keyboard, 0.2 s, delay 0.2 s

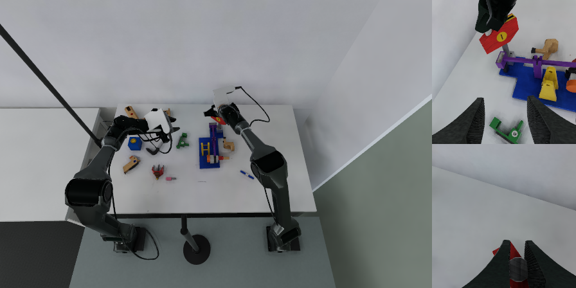R 12 821 660, -24 71 67, 94 0 33, 17. L -160 752 521, 68 57 46, 40 23 -89, 40. Camera 980, 1 87 50, 100 -1 0

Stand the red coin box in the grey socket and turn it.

R> a2 s3 q6 x17
